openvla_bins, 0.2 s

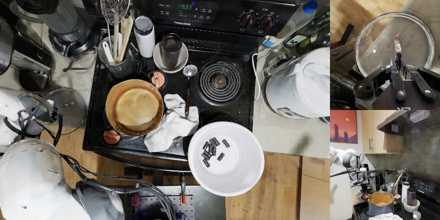R -488 2 860, -1 11 99, -57 -82 9, 13. Camera 861, 1 -11 -99

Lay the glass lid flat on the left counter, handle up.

127 128 128 128 128 128 82
